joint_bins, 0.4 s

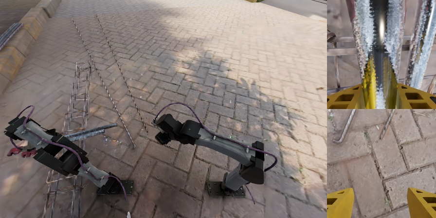R joints 63 95 91 -51 13 8, 227 52 226, 46 41 -79, 75 -65 11, 51. L joints 63 103 98 -76 6 -48, 179 626 174, 16 8 -98, 92 35 18, 26. Camera -114 43 853, 63 0 -78, 1 -100 0

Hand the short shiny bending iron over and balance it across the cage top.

126 124 125 127 126 126 141 128 127 116 139 128 127 0
